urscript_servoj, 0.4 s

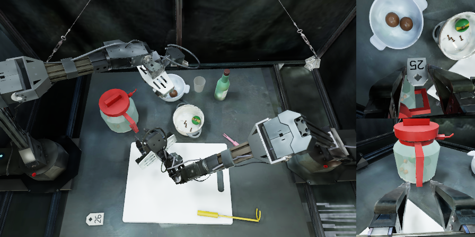R joints 9 45 -3 78 -59 -49, 78 141 74, 74 64 -21, 66 -75 0, 34. L joints 28 14 0 2 67 -12, 217 75 136, 10 -12 -99, -79 -62 0, 36. Camera -223 11 811, 44 0 -90, -3 -100 -1
servoj([0.1573, 0.7784, -0.0574, 1.3687, -1.0364, -0.8561]) # right
rq_move(119) # right
servoj([0.4824, 0.2490, -0.0059, 0.0420, 1.1687, -0.2085]) # left
rq_move(112) # left

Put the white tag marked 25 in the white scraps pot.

servoj([0.3743, 0.3852, -0.1804, 0.0392, 1.2558, -0.2964]) # left
rq_move(255) # left
